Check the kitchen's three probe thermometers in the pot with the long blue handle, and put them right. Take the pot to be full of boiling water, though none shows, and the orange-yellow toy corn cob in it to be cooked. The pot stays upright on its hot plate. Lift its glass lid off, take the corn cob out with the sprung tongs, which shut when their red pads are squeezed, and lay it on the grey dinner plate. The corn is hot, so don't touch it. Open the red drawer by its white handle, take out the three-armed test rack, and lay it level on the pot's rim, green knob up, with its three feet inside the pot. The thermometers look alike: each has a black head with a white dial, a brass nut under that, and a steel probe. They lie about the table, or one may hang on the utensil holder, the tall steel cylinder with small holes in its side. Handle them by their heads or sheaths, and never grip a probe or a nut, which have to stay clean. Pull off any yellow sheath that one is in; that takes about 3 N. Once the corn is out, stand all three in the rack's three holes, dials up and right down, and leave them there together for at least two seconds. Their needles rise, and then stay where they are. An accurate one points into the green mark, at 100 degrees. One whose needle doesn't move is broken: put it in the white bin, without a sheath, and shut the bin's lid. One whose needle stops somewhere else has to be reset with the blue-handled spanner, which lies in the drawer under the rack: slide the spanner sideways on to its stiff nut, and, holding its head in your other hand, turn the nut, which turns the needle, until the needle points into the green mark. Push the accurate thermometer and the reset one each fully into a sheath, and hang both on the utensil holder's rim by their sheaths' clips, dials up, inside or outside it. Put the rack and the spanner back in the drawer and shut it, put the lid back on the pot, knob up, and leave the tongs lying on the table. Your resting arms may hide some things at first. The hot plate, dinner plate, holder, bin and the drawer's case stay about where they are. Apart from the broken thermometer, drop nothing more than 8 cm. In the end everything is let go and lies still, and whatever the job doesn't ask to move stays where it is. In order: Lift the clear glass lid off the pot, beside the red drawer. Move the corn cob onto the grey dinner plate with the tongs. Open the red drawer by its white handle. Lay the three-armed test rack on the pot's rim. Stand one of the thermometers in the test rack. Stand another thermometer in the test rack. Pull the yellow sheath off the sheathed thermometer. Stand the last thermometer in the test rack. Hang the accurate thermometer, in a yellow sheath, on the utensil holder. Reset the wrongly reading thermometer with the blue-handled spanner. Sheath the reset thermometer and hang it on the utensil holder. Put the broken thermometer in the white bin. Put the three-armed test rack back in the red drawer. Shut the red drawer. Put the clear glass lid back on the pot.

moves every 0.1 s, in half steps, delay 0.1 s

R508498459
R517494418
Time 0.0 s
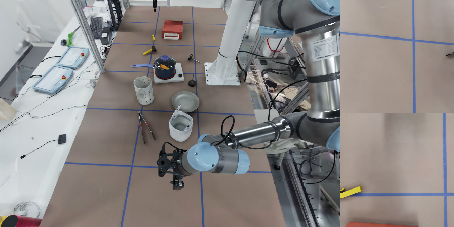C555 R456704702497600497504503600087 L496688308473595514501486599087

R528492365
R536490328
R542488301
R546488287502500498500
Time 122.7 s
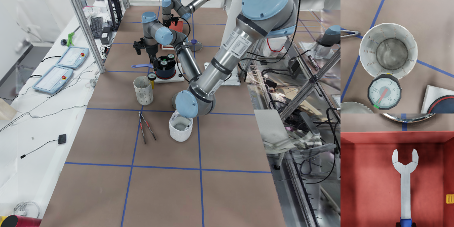C555 R485730635500600500491500400015 L468688478500600499480501598075

R500452504 L549516594500640498500
R500476502 L549516594500640498500
R500488502 L549516596500640498500
R500494502 L549516596500640498500
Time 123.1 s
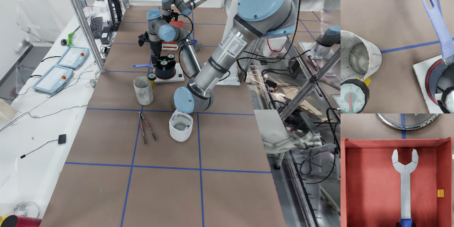C555 R486724635500600500491500400015 L473689489500600499537501593075

R500496502 L549518596500640500500
L549518596500640500500
L547516590500632500500
L544516586500626498500
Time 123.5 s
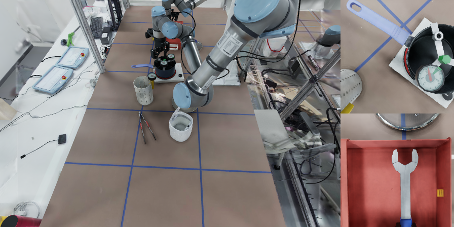C555 R486724635500600500491500400015 L479691500500600499582501558075

L534512563500592498500
L524508542500562498500
L514506525500536498500
L509504513500518500500
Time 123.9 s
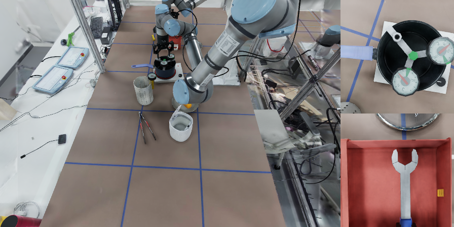C555 R486724635500600500491500400015 L482692507500600500597500525075

L507504507500508500500
L504504504
L504504504
hold
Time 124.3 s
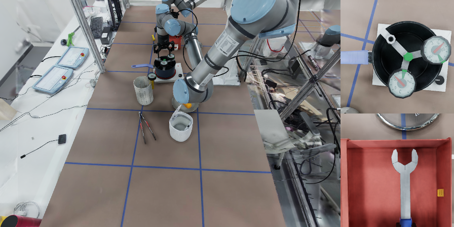C555 R485724635500600500491500400015 L483692508500600500598500521075

hold
hold
hold
hold
L495526514500512500500
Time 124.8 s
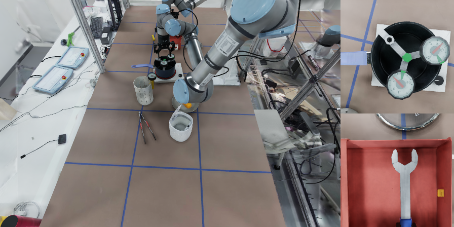C555 R486724635500600500491500400015 L483692508500600500598500521075

L491554531500524500500
L490578539500532500500
L490592543500534500500
L493590533500526500500
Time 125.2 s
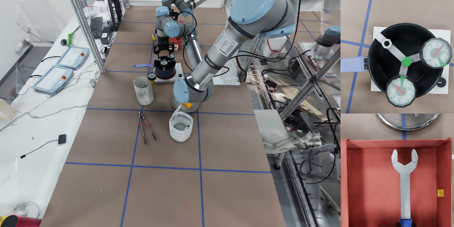C555 R486724635500600500491500400015 L482699512500600500599500512075

L496584522500518500500
L497566512500510500500
L499552506500506500500
L500540500
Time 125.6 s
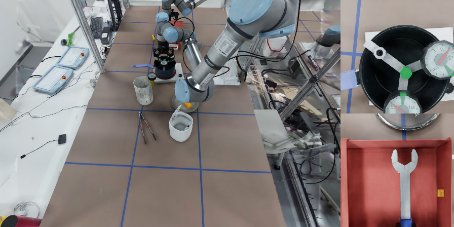C555 R486724635500600500491500400015 L482708515500600500600500505075

L500530498
L500520498
L500514496
L500508496
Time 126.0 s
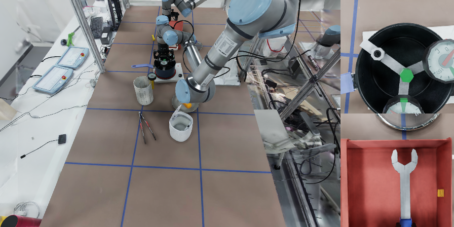C555 R486724635500600500491500400015 L482711515500600500600500504075

L500506496
L500504498500500498460
L500502498500500498460
L500502498500500500460
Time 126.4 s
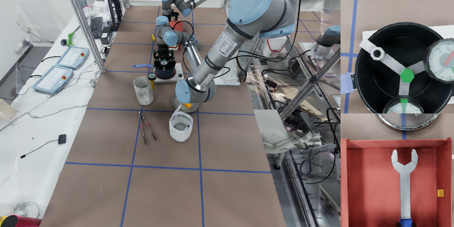C555 R486724635500600500491500400015 L482712515500600500600500504075

hold
L500500498500500500460
L500496496500500500460
L500496496500500500460
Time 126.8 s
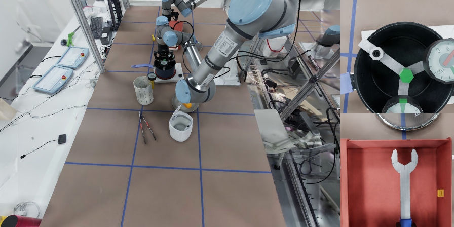C555 R486724635500600500491500400015 L482712515500600500600500504056

L500496496500500500460
L500496498
L498496498
L498496498
L498496498
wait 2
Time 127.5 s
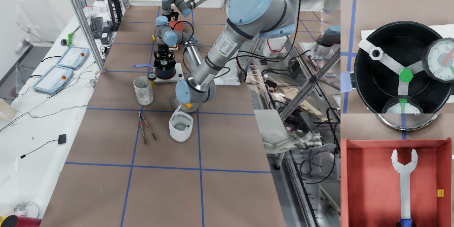C555 R486724635500600500491500400015 L482711514500600500600500504056

hold
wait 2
L500496504490500501490
L501488506480500502490
L501470508478500500490
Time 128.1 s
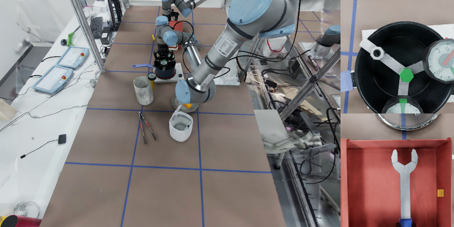C555 R486724635500600500491500400015 L481711514500600498600500505056

L503454512478500500490
L505434512484502499490
L505418512490502499490
L505406512
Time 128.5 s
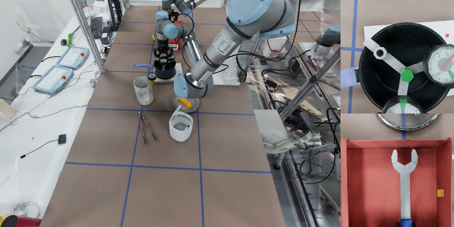C555 R486724635500600500491500400015 L482705515500599489600501504056

L501396512
L501392512
L501390512
L501416510
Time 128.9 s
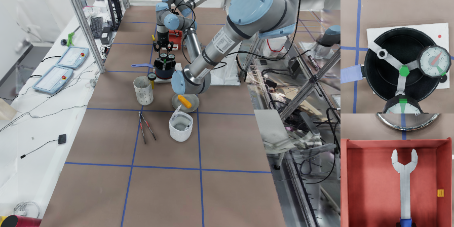C555 R486724635500600500491500400015 L482693516500599488600500504056

L501442508
L501466506
L502482504
L502492504
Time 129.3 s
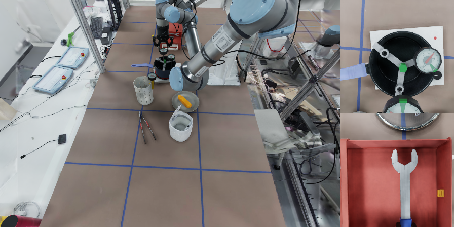C555 R486724635500600500491500400015 L482686517500599488600500504056

hold
hold
L500506500
L500506500
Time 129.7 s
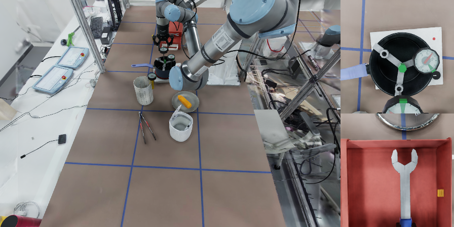C555 R486724635500600500491500400015 L482685517500599489600501504056

L500506500
L500506500
L500506498
L500506498
hold
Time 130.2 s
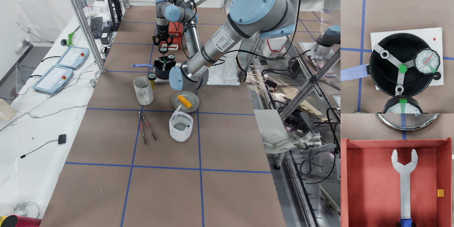C555 R486724635500600500491500400015 L482686517500599489600501504056

hold
hold
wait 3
R469496467489506509490 L503464508506496497490
R440492435475510516490 L505432516512494495490
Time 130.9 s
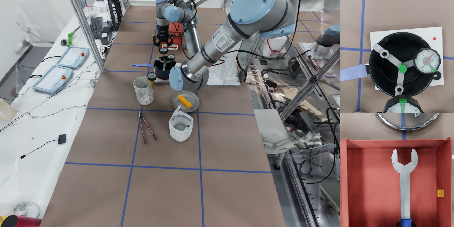C555 R485724635500600499491499400015 L482686517500599489600500504056

R404486394460518524490 L517424549537484485490
R379478365447524531490 L524422580560474476490
R369466343435526532490 L534434607581466468490
R364454332427528533490 L539444621595460461490
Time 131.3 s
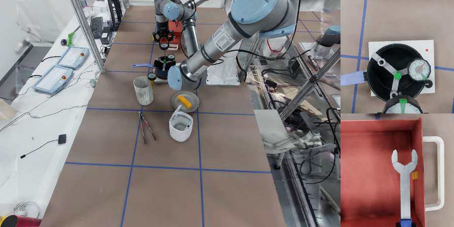C555 R473722622489598483485481403015 L484678524507600506599492511056

R373432327416528528490 L542446627601458459490
R383414324410526524490 L542450623601460459490
R417426367427518517490 L535460591579470465490
R436404371419514510490 L534462589579470465490
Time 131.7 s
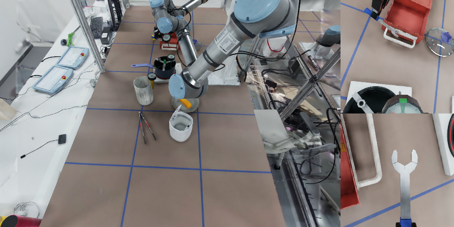C555 R458715601473584453479448417015 L488673540517587545594471520056

R462426411440508506490 L530470567562478472490
R467404403426506503490 L531468577569474469490
R487380405411498496490 L539466593579470465490
R503352403395492492490 L542462609591464461490
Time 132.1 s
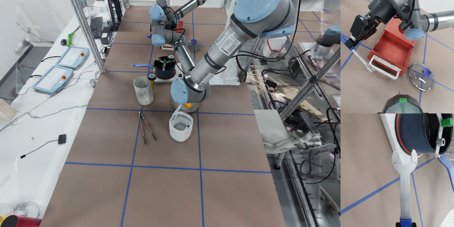C555 R453704589469567432478426437015 L492669549520569570587455520056

R537334426386480480490 L545458618600460457490
R568326456381466473490 L548452628610458454490
R593338489389456468490 L548448626608458454490
R610352516397446467490 L545448618606460454490
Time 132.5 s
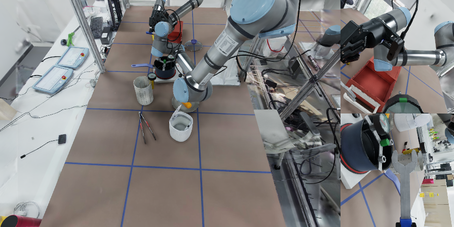C555 R456685579478531407475407475015 L496666564514535592577437512056

R593390524421454475490 L534458583579472465490
R571426526446464481490 L523470552554482475490
R544458520469478489490 L514482525531490485490
R523478512483488494490 L507490511515496493490
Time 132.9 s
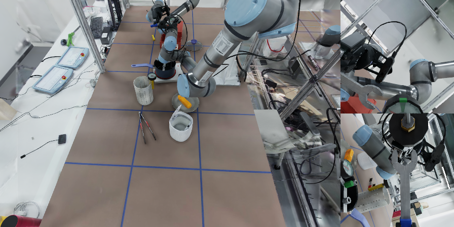C555 R466673581497502400468405499015 L500661573506503600566425499056

R511490507492494497490 L505494506508498495490
R504494502 L502496504
L502496502
hold
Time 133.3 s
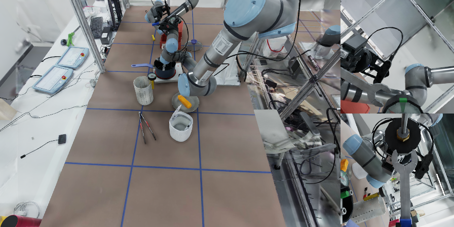C555 R468671582499498400467406502015 L500661574505500600565424497056

hold
hold
hold
hold
hold
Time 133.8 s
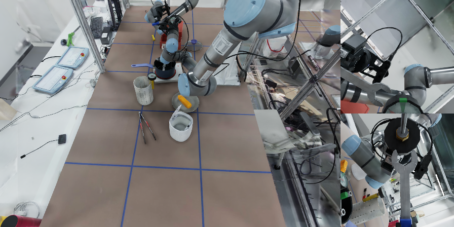C555 R468671582499498400467406502015 L500661574505500600564424496056

hold
hold
L496502498
L496502498
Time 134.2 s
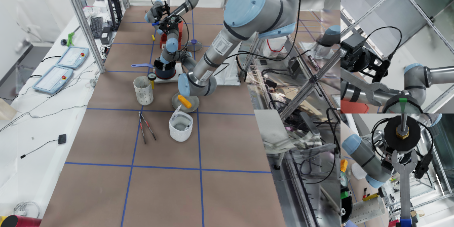C555 R467671582499498400467406502015 L500660574505500600565424497056

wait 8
R507500491
R514498483
R522496478502500500490
R528496475
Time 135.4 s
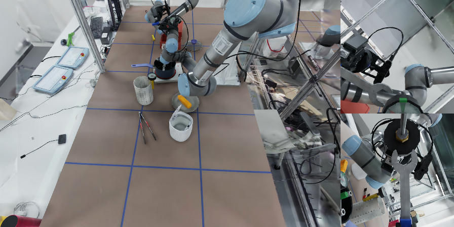C555 R468671581499498400467406502015 L500661574505500600565424497056

R528496479
R529494485
R525494490
R524494494
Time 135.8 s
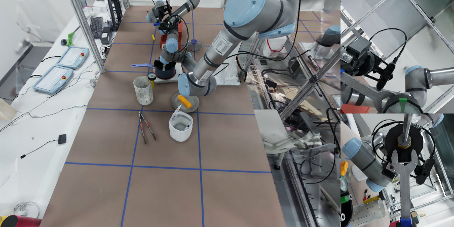C555 R471670579499499400467406501015 L500661574505500600565424497056

R522494494
R522496496
R522496496
R520496496
